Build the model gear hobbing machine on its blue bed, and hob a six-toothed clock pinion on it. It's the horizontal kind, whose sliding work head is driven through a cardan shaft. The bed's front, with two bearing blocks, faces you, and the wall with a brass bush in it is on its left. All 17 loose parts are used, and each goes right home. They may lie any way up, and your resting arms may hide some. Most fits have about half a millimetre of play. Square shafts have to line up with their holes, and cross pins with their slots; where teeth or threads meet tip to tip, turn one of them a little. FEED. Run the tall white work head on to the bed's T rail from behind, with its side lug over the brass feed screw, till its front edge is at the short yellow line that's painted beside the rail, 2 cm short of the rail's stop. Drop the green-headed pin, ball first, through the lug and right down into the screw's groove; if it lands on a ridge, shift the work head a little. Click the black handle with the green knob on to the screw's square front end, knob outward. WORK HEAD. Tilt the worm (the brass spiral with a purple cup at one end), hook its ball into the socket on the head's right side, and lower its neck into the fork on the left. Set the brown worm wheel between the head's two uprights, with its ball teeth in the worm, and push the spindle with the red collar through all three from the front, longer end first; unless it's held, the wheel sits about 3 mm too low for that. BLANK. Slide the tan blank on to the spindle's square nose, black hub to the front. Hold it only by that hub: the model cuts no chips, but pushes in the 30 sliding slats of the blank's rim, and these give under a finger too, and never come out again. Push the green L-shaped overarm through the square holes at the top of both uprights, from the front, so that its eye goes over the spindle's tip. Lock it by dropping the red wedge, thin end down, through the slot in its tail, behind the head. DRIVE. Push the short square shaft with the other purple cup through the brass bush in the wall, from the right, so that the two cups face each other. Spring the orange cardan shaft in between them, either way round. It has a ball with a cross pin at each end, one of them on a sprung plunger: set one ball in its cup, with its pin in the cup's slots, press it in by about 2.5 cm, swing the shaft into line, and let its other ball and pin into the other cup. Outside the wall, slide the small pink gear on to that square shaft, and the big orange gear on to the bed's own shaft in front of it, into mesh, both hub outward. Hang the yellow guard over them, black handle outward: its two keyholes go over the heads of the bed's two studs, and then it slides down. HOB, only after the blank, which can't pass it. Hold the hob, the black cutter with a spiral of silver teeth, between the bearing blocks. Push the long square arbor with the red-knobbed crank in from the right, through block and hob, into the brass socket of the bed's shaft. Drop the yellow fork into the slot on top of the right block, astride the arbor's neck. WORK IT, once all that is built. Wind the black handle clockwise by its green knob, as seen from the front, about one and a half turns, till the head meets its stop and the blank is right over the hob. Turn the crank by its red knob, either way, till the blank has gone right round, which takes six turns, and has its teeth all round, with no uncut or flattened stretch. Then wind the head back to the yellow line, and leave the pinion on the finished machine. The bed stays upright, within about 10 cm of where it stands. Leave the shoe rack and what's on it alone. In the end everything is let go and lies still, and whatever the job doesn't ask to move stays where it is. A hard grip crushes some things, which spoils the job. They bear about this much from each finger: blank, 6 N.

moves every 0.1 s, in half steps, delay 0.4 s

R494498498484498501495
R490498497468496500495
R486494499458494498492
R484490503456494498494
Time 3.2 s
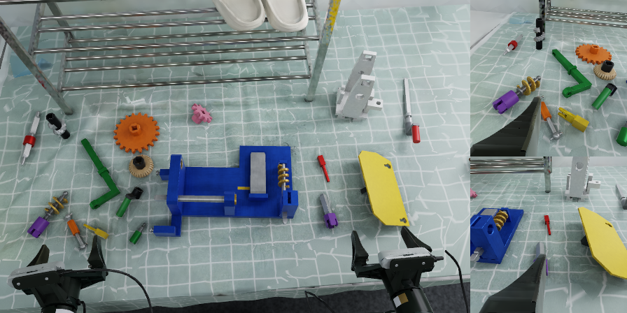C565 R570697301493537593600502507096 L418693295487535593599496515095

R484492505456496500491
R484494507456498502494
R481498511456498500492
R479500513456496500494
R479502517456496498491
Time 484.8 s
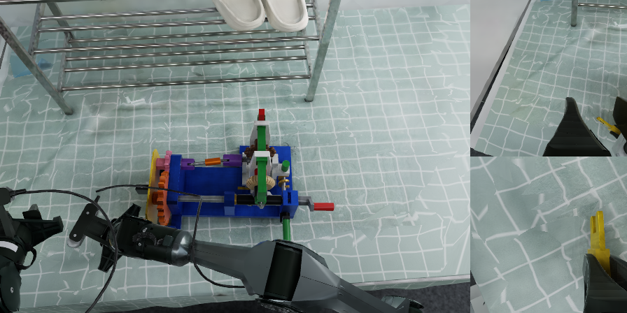C565 R432714303459588525538491592012 L408662301471569567595512528039

R593394525531472476490
R593398525531470476490
R591402523533470476490
R589410521533470478490
R587414521533470478490
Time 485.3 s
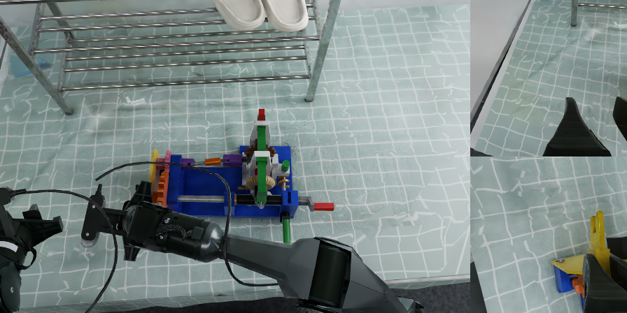C565 R447690306465587535516469594012 L408662301471569567595512528039

R585420521531470478490
R585422519531470478490
R585426517533470476490
R583430516533472476490
R581434516533472476490
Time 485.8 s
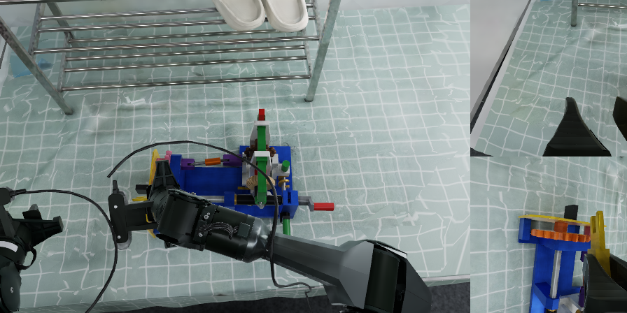C565 R464671310468583545489450586012 L408662301471569567595512528039

R581436514533472476490
R581440514533472476490
R581442514533474476490
R579444512531474474490
R577446512531474474490
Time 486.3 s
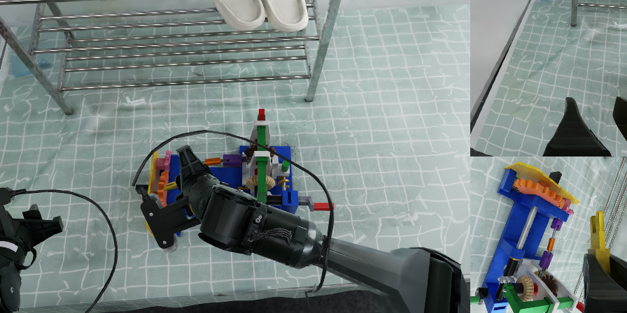C565 R479657312469578555463437568012 L408662301471569567595512528039

R578452510532476472490
R578456510534478472490
R578464510534478470490
R576468510534480470490
R570474510532480468490
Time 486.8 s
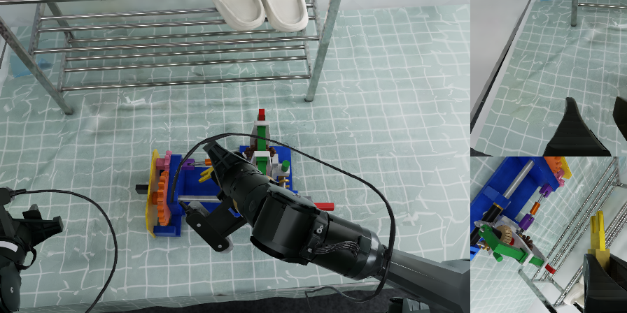C565 R494646314468570564440433543012 L408662301471569567595512528039

R565480512532480468490
R561492511530482464490
R557502511530484464490
R551518515528488461490
R545530516526490459490
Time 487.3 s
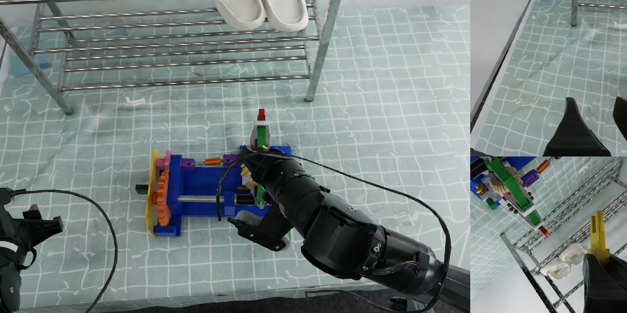C565 R509640315471562573421441519012 L408662301471569567595512528039

R529550516520494463490
R517564515516498467490
R509564515513500475490
R503566512511504481490
R499572510509504480490
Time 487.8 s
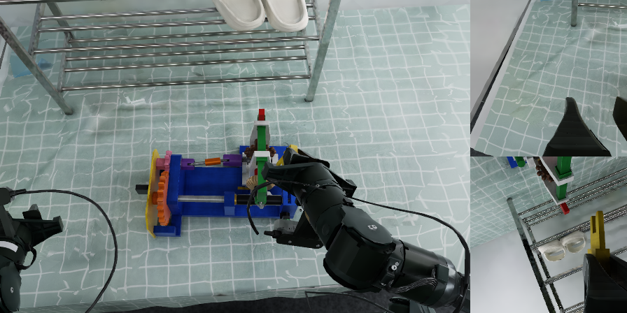C565 R521646318481557580407464503012 L408662301471569567595512528039

R495580510507504480490
R496556508505502486490
R498556506507502488490
R504564504507502484490
R506572502507504482490
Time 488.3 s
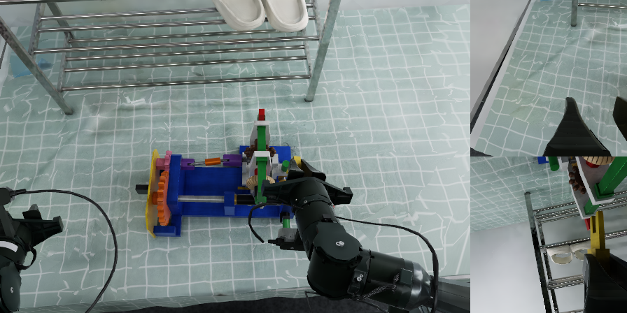C565 R524661320492554584402482502012 L408662301471569567595512528039

R504554502507502486490
R502544502507500490490
R500540502504498494490
R498538502504498494490
R498534502504498496490
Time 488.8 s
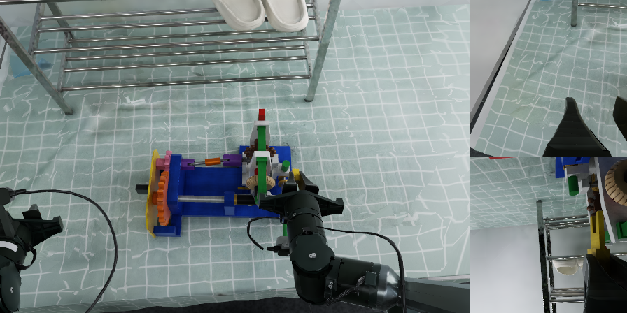C565 R526675320500553585400493504012 L408662301471569567595512528039

R498526502504498496490
R498522502
R496518502504498496490
R496518502
R496518502502500496490
